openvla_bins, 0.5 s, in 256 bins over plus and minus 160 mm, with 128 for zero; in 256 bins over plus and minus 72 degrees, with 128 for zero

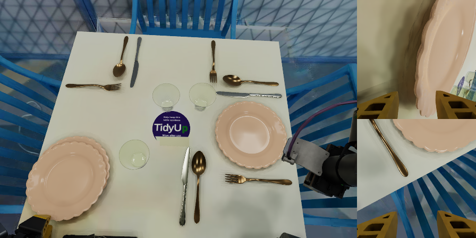R 316 121 531, 6 23 97, 48 -86 17, 34. L -347 275 594, 17 -41 89, 13 -89 -43, 31. Camera 698, 0 -38 -92

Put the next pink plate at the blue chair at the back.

128 128 128 128 128 128 92 135 119 137 128 130 129 29
